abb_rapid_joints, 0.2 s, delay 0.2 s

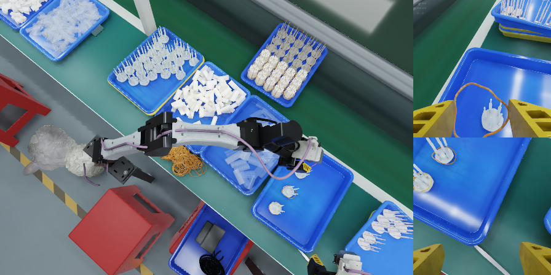R joints -8 39 39 -57 -23 -31, 189 -362 160, 55 32 -77, 50 -87 0, 62. L joints -51 143 128 -13 17 10, 402 -160 169, 31 -84 -45, -94 -34 -1, 45. Camera 92 3 947, 21 16 -96, 62 -78 0
T_ROB_R: MoveAbsJ [-8.2,38.6,38.9,-57.2,-23.2,-31.1], vmax, fine, tool0;
T_ROB_R: g_MoveTo 61.8;
T_ROB_L: MoveAbsJ [-50.5,143.0,128.1,-13.0,17.2,9.8], vmax, fine, tool0;
T_ROB_L: g_MoveTo 44.5;

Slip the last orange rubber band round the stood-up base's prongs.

T_ROB_R: g_MoveTo 62.5;
T_ROB_L: MoveAbsJ [-52.1,151.7,138.8,-19.1,16.5,9.3], vmax, fine, tool0;
T_ROB_L: g_MoveTo 40.5;
